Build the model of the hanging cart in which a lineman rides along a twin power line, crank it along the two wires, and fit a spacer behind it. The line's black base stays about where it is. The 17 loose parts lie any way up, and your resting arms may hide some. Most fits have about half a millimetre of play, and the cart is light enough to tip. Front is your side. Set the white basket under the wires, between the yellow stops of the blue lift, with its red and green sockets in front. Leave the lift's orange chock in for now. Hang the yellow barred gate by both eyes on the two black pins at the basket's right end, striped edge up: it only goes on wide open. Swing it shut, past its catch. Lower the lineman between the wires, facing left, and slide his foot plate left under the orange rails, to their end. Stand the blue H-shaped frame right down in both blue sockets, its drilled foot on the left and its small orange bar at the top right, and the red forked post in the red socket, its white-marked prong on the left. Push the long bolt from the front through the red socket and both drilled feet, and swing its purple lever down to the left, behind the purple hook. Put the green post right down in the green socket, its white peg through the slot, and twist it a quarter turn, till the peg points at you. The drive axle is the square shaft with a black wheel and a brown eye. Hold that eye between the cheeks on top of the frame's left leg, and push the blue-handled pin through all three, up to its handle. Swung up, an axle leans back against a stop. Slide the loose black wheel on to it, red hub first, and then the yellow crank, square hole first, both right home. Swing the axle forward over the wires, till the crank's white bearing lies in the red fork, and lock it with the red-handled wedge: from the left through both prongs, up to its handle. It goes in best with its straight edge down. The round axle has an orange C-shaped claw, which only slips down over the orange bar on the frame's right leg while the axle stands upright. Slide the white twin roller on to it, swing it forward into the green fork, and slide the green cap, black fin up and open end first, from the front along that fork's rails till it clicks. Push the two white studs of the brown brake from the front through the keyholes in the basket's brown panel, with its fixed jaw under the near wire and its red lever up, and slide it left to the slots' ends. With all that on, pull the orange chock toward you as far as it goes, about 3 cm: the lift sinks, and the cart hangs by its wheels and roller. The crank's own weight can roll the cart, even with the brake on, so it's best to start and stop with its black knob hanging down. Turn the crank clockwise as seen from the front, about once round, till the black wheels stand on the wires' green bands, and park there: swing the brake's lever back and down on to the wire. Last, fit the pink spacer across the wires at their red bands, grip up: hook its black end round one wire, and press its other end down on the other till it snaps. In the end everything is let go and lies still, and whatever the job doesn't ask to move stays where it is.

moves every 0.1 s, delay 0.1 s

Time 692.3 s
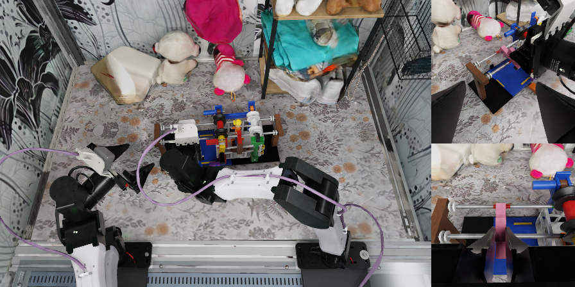C561 R476703370490516598600501510011 L447684345562498578578501438089

R500497510
R500496511
R500497511
R500497510
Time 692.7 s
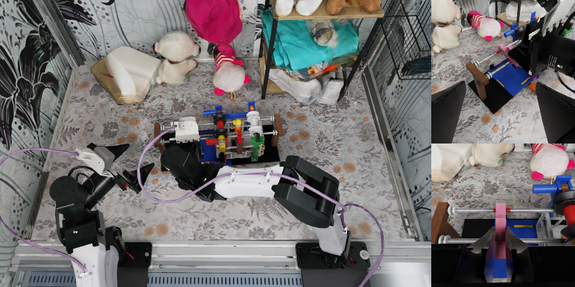C561 R476703372490516598599502510011 L447684345562498578578501438089

R500497508
R500498507
R500498506
R500499505
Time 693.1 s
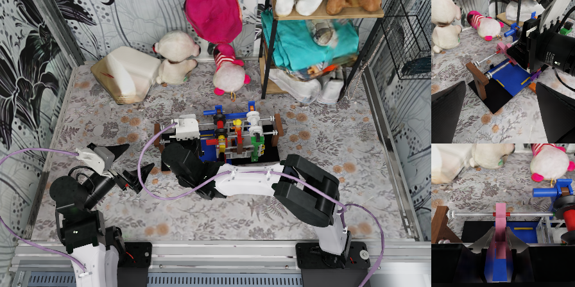C561 R476702373489516598599502510011 L447684345562498578578501438089

R500499505
R500499504
R500499504
R500499504
hold
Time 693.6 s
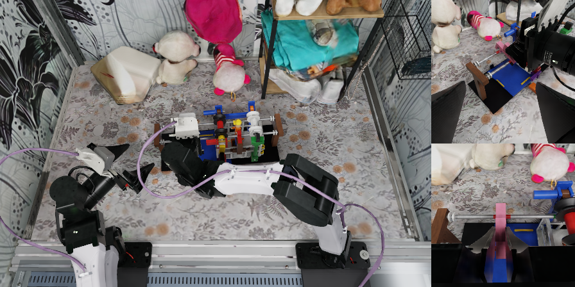C561 R475702374490516598599502510011 L447684345562498578578501438089

hold
hold
hold
hold
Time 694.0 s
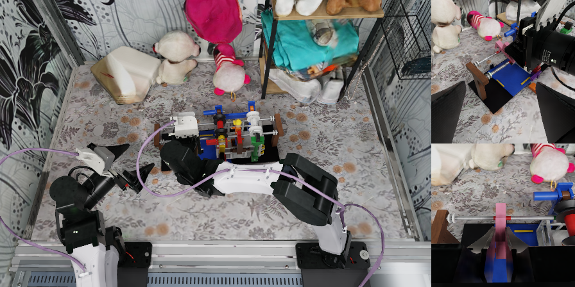C561 R475702375490516598600501510011 L447684345562498578578501438089

R505508498496502498490
R509516496491503496490
R509516497487502495490
R508515498484502495490
R504509501488500498490
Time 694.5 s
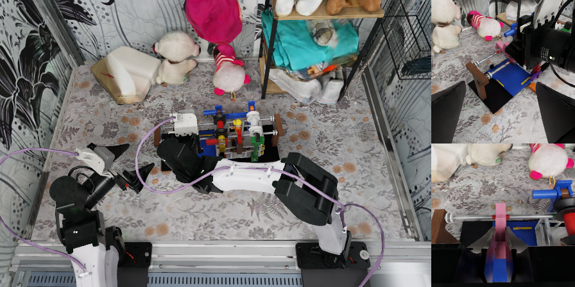C561 R476702375492524597600500508011 L447684345562498578578501438089

R499502502492500501490
R498502500496500502490
R498501500498500502490
R498501499
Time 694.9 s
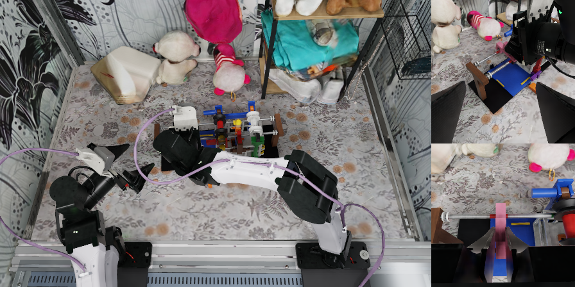C561 R476703376493530595600499508011 L447684345562498578578501438089

R498501499
R498500499
R498501499
R498501499
R498500499
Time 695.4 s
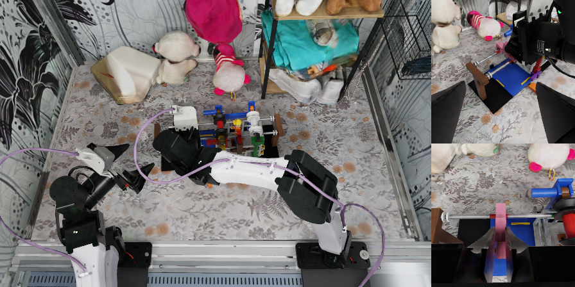C561 R476703376493530595600500507011 L447684345562498578578501438089

R498501499
R498501499
R498501499
R498501499
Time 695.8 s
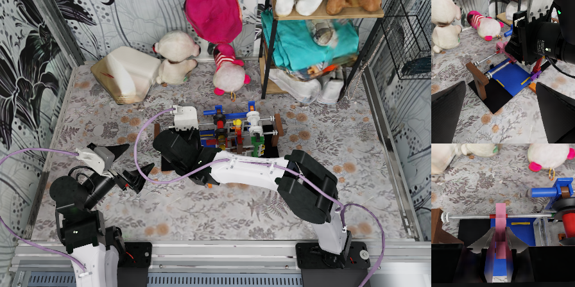C561 R476703376493530595600500507011 L447684345562498578578501438089

R498501499
R502511496492499498490
R506520492484498495490
R506520493478498494490
R505520494476498493490
R501513499482498495490
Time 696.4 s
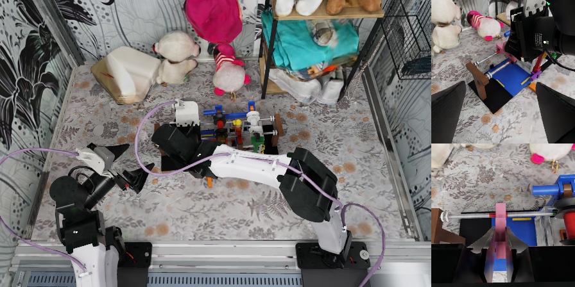C561 R476703377493540592600503507012 L447684345562498578578501438089

R497505502489499499490
R497504501494499499490
R497503500
R498503500
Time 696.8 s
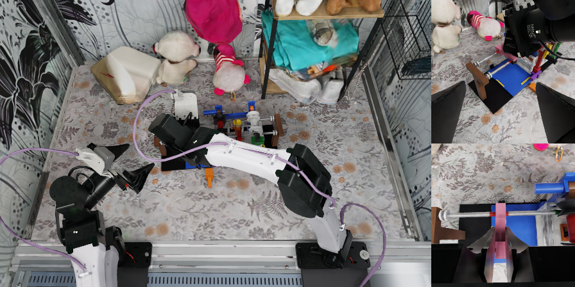C561 R476704377493550587600502507011 L447684345562498578578501438089

R498503500
R498503500
R498503499
R498503500
R498503500
R498502500
R498502500
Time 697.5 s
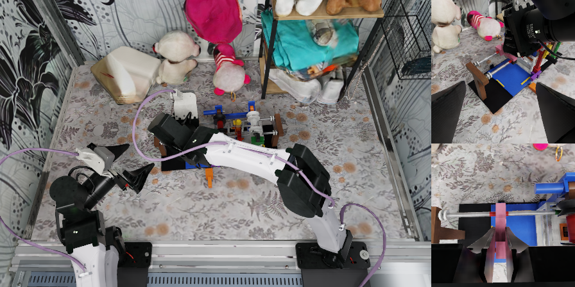C561 R476704377493550586600501507011 L447684345562498578578501438089

R498502500
R499502500
R499502500
R499502500
R499502500
R499502500
R499502500
R499502500500500501515
R499502500500500501515
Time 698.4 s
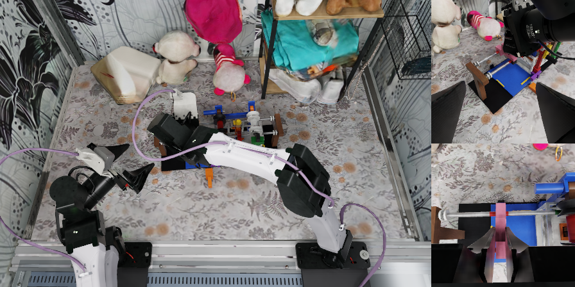C561 R476704377494550586600501507012 L447684345562498578578501438089

R499502500500500501514
R502495500
R503486500504502501500
R503485500504502501500
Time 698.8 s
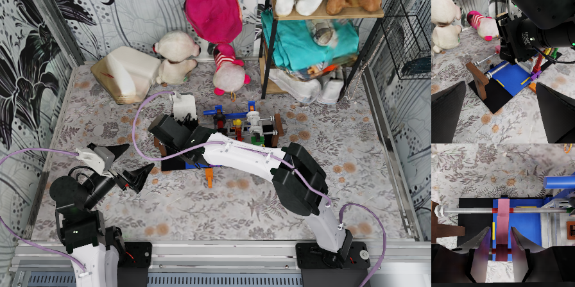C561 R474709377492554584600502509025 L447684345562498578578501438089

R504486500504502500500
R504485497504502500500
R504485494504502500500
R504483490
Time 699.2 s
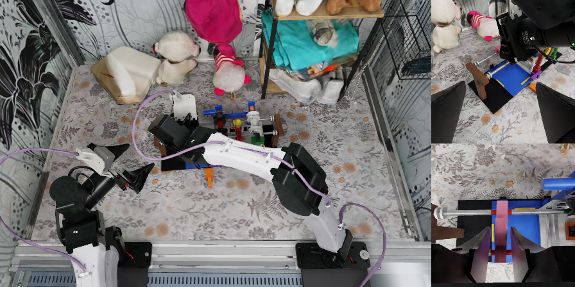C561 R475708378493553585600501507025 L447684345562498578578501438089

R504481485502501500500
R504479481
R507480479
R509480479499500498500
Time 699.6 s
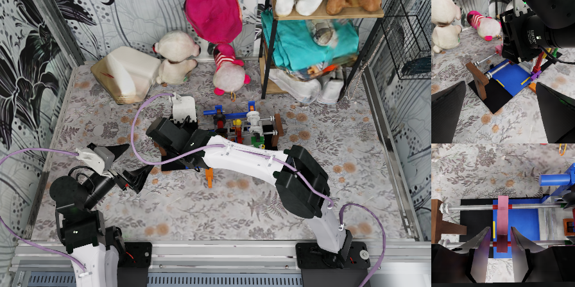C561 R475705374493551586600502507025 L447684345562498578578501438089

R510481479
R514477481495498500500
R516471482492496504500
R524464489490493509500
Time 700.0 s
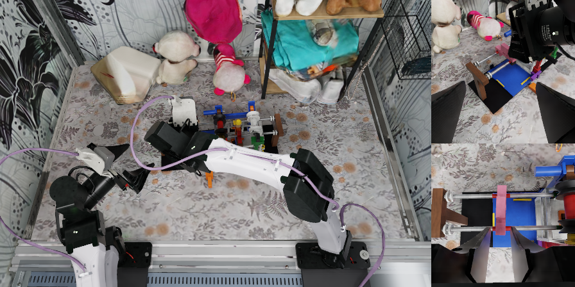C561 R476701369492552585600502508025 L447684345562498578578501438089

R530461493489489512500
R544460503490486515500
R550459509492483517500
R553460507497479519512
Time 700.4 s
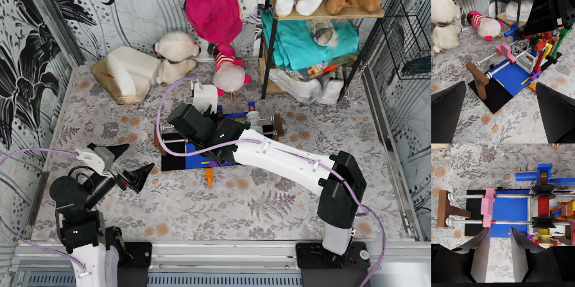C561 R488689369481557580598516512025 L447684345562498578578501438089

R551458503502475521512
R551461494508472520521
R550461489513470519513
R549465478521467517521
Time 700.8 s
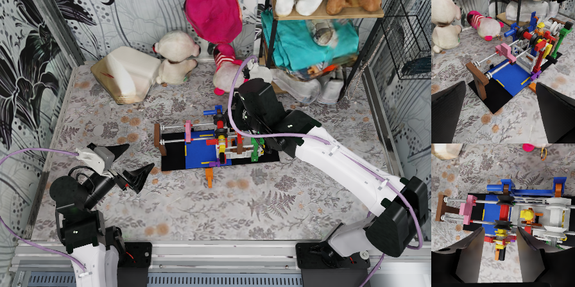C561 R512678372462551577591534523045 L447684345562498578578501438089

R548468470527466515512
R544477458534465509520
R539481450539464505513
R531496445543466498521
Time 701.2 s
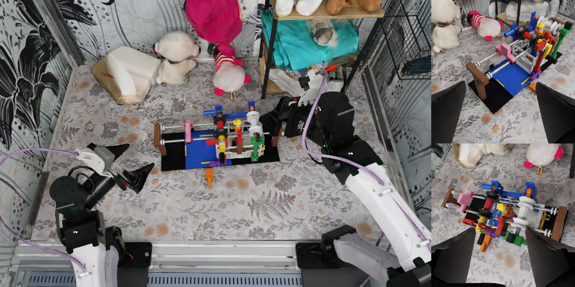C561 R536673364443528577580539545068 L447684345562498578578501438089

R526509442545468492512
R515522448538474489513
R509527456531478488506
R503523472520485490500
